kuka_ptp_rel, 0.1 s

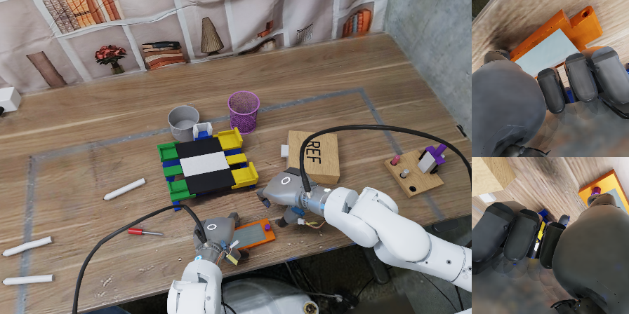R joints -68 -55 -26 -143 -60 -20 45, 383 -100 75, 3 2 -100, -98 -22 -3, 36, tips -36 -146 228, -32 -189 229, -10 -145 131, 11 -149 125, 27 -153 115. L joints 75 27 37 -129 78 28 -34, 364 -9 10, 2 -34 -94, 100 6 0, 56, tips -35 133 238, -35 201 238, -4 146 139, 19 148 135, 33 153 123. Camera 48 86 875, 53 -15 -83, -27 -96 0

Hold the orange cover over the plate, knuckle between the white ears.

R: PTP_REL {A1 0.25, A2 -0.28, A3 0.80, A4 0.13, A5 0.97, A6 0.52, A7 -0.10}
R: GRIP(39.6)
R: SET_index({index_x -0.3, index_y -0.9, index_z 0.2})
L: GRIP(13.4)
